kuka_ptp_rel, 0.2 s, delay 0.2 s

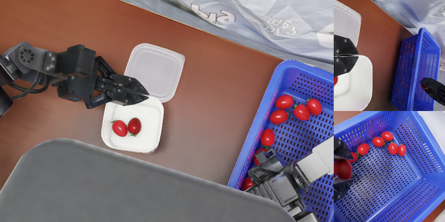R joints 19 -27 31 -116 -76 12 -73, 251 -183 123, 29 -17 -94, -59 -81 -3, 35. L joints 6 27 -17 -71 -8 -18 -53, 291 116 89, 18 -79 -58, -97 -23 2, 2. Camera 127 -6 1081, 15 6 -99, 37 -93 0

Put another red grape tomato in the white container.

R: PTP_REL {A1 -0.24, A2 0.24, A3 -0.04, A4 0.47, A5 -0.31, A6 0.07, A7 -0.19}
R: GRIP(18.1)
L: GRIP(0.0)
